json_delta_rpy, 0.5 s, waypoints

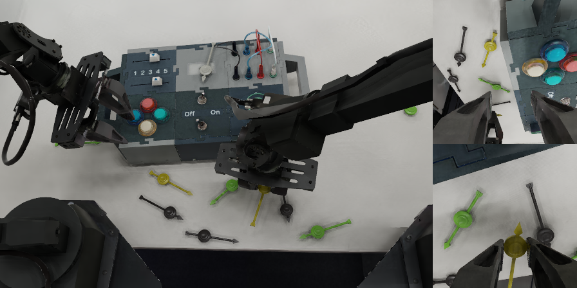R 127 -15 61, 4 -2 -100, -21 -98 1, 20. L 197 213 146, -5 -41 -91, 99 -14 1, 39. Camera -105 6 706, 44 9 -90, 3 -100 -8

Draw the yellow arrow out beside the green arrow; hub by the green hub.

{"right": {"position": {"x": 0.7, "y": 2.8, "z": 14.5}, "rotation": {"roll": 1.1, "pitch": 2.7, "yaw": -50.1}, "grip": 0.25}, "left": {"position": {"x": -16.0, "y": -33.6, "z": -3.1}, "rotation": {"roll": -1.0, "pitch": 0.6, "yaw": -1.0}, "grip": 0.59}}
